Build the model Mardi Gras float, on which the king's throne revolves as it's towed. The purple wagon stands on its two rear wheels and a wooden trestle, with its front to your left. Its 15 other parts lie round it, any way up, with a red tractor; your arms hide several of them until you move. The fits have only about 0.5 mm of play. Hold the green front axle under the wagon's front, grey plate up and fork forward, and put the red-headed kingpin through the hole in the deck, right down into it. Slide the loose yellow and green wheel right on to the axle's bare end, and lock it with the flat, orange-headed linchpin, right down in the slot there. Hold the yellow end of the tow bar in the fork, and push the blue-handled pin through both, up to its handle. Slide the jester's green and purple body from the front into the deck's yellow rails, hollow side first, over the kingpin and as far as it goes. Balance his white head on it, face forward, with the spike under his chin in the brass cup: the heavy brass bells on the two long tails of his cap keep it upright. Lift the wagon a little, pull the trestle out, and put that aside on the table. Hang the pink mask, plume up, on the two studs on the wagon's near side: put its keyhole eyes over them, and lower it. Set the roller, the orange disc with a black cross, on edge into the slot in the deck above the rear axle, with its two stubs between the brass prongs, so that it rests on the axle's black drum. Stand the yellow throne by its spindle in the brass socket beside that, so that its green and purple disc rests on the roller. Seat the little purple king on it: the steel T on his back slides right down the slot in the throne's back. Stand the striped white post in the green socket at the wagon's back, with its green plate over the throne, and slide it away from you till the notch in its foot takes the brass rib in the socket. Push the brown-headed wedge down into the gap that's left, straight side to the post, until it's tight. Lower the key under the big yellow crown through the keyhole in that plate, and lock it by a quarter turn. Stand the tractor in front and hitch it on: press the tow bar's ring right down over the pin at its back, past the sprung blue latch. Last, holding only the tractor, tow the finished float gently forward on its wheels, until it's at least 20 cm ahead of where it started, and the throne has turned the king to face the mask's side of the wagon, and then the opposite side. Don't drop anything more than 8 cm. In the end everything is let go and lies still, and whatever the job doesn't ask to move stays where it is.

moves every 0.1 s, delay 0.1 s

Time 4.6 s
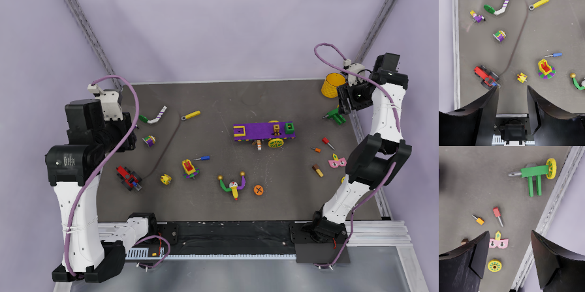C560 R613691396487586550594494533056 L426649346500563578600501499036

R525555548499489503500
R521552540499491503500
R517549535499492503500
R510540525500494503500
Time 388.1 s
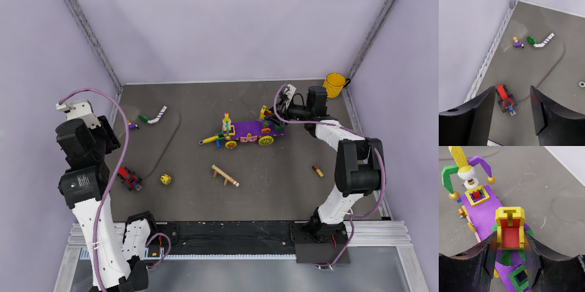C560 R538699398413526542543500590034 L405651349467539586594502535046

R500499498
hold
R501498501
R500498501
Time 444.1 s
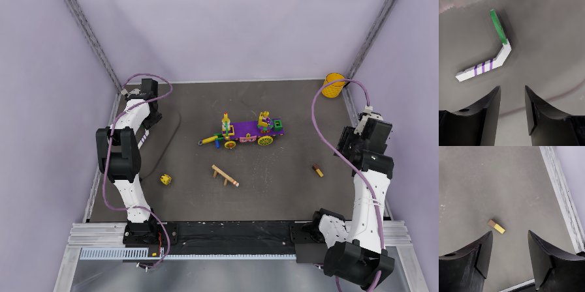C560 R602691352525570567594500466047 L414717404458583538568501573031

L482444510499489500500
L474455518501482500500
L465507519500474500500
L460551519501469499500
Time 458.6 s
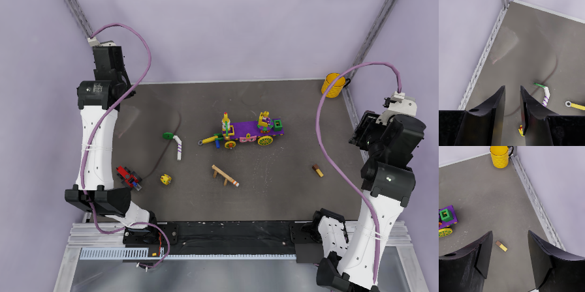C560 R601654349531539586594500466047 L413646388463555575592509539018

L499502499
L499501499
L499502499
L499502499
L499502499
L499501499
L499501499
L511484505502512506500
L522466511505525511500
L533450515508536517500
L541441517511543521500
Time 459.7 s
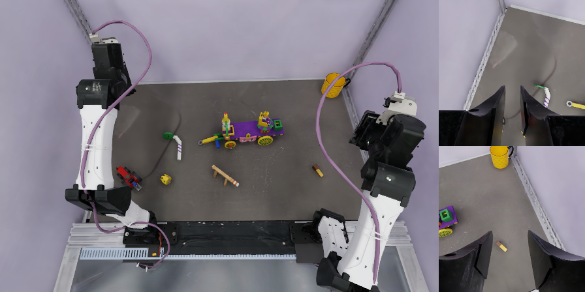C560 R601653349531539586594500466047 L415642390468552579594512531018

L544441515513545524500
L545442514515545527500
L545441510517543529500
L546438507520542531500
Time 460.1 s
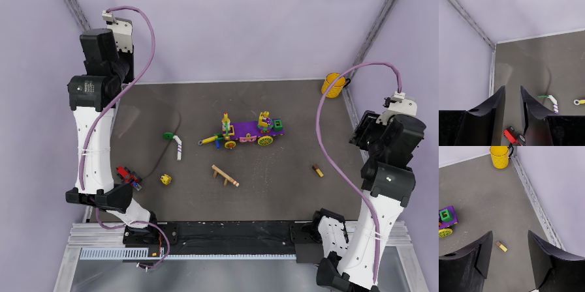C560 R601653349531539586594500466047 L425624394492537593595530497018

L546438502522540532500
L546439499524539533500
L544454501521537535500
L543468505519536536500
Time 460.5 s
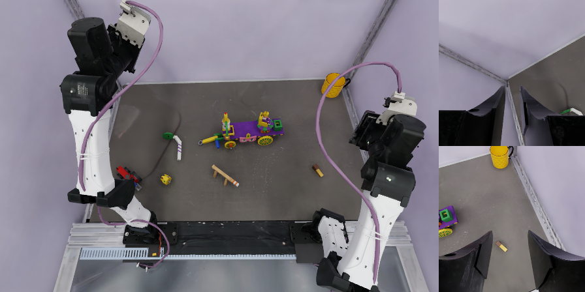C560 R601653349531539586594500466047 L436607394517519597578557475018

L533510520505529532500
L522546532493522528500
L512572537483516523500
L504588536477511519500
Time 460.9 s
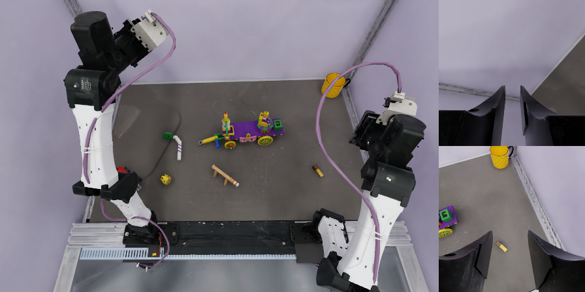C560 R601653349531539586594500466047 L444607400535521591552577463018

L498593529475510516500
L493592523475510514500
L492590515475511513500
L493589511475512511500
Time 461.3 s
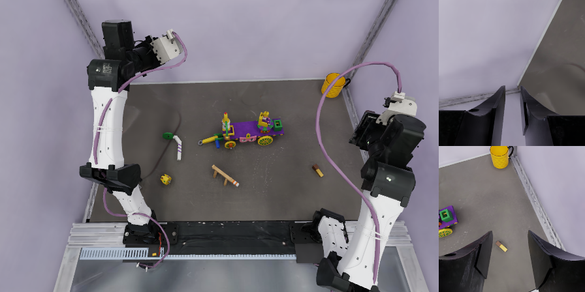C560 R601653349531539586594500466047 L443633410535548581536572441018

L494592504474513510500
L493593499473513508500
L492593492472514507500
L491592487472515505500
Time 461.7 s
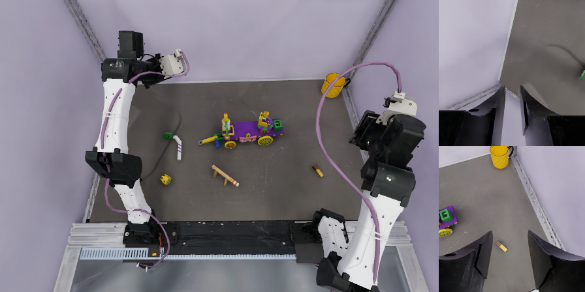C560 R601653349531539586594500466047 L440659414534570563524559423018

L492592480471515503500
L492591474470515501500
L494583469471514498500
L495576467472513497500
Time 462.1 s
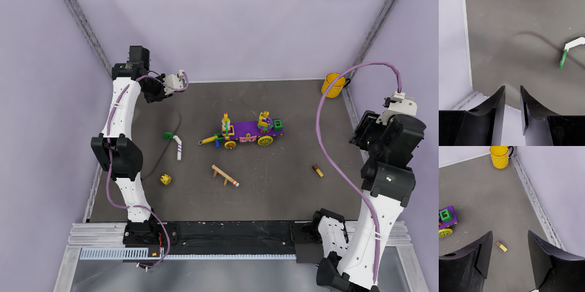C560 R601653349531539586594500466047 L436683412533584542514540409018

L497564465475512495500
L499555466477510494500
L501545467480509493500
L502538469483507493500
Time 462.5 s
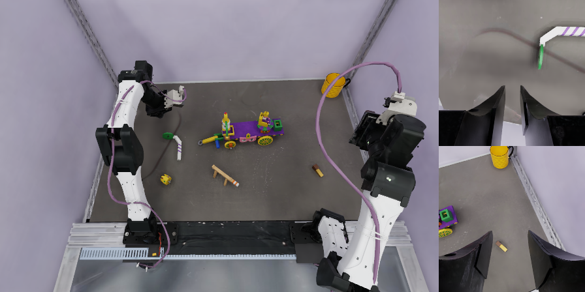C560 R601653349531539586594500466047 L433704405535592518505517402018

L503532472485506493500
L504528475487504493500
L508524479489503493500
L512522480490503493500
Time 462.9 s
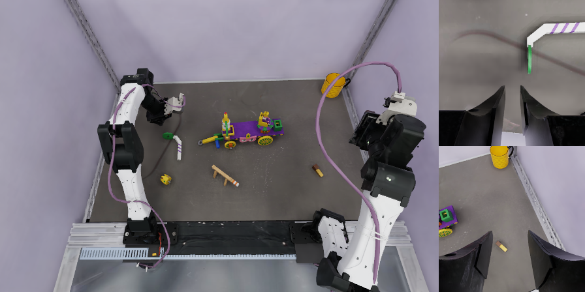C560 R601653349531539586594500466047 L432713402536593508501508400018

L512516483492502493500
L511511486494502494500
L509508487495502494500
L509506487495501494500
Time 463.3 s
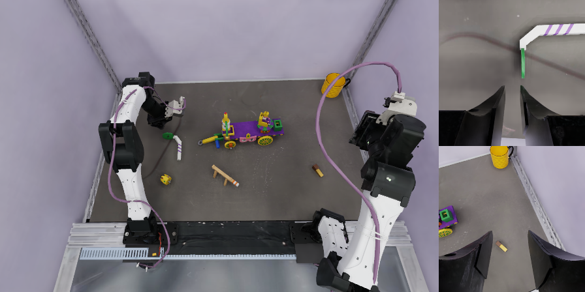C560 R601653349531539586594500466047 L432716400537593505501505400018

L509506487495501494500
L509505487495502494500
L508503489495501495500
L506500492497501496500
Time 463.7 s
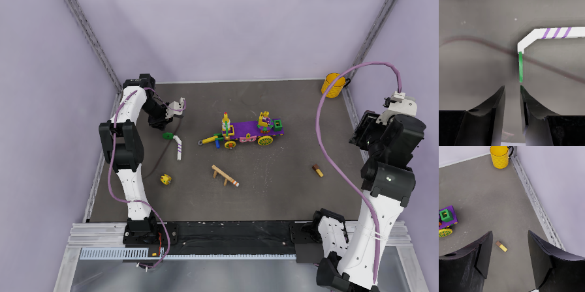C560 R601653349531539586594500466047 L433717399539592503501503400018

L503500493497501497500
L501500495
L500500496
L500500498
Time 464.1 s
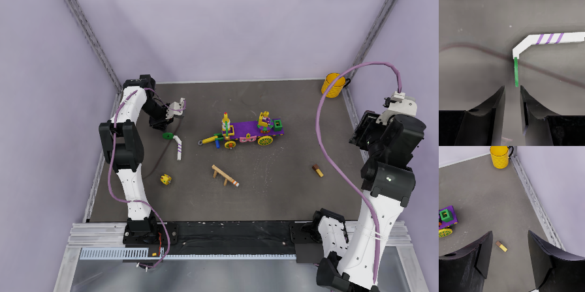C560 R601653349531539586594500466047 L435717398542591501499501400018

hold
hold
L499500502
hold
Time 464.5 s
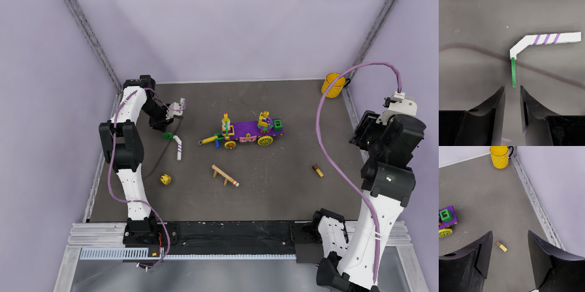C560 R601653349531539586594500466047 L435718397542591500499500400018

L499500502
L499500502
L499500502
L499500502
L499499502
L499499502
L499499502
L501505504503496501512
L503510506505492502512
L505515504504493502510
